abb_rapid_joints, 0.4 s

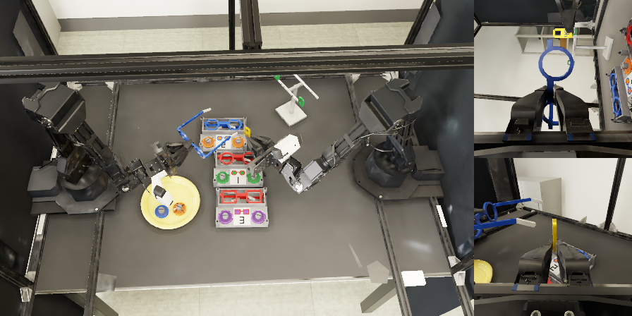R joints 21 19 36 76 -78 -33, 47 -35 171, 78 63 -1, 63 -78 -4, 4. L joints -27 4 69 -53 -88 105, 21 136 186, 45 -88 15, 8 -12 -99, 7. Camera -628 38 1175, 52 -3 -86, -5 -100 0
T_ROB_R: MoveAbsJ [21.1,18.8,36.2,76.1,-78.4,-33.4], vmax, fine, tool0;
T_ROB_R: g_MoveTo 3.9;
T_ROB_L: MoveAbsJ [-27.3,4.0,69.2,-52.9,-88.4,105.0], vmax, fine, tool0;
T_ROB_L: g_MoveTo 7.0;

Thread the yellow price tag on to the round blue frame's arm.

T_ROB_R: MoveAbsJ [18.4,18.3,36.1,73.8,-77.2,-33.3], vmax, fine, tool0;
T_ROB_R: g_MoveTo 0.0;
T_ROB_L: MoveAbsJ [-27.1,4.0,69.2,-52.5,-88.2,105.1], vmax, fine, tool0;
T_ROB_L: g_MoveTo 0.0;
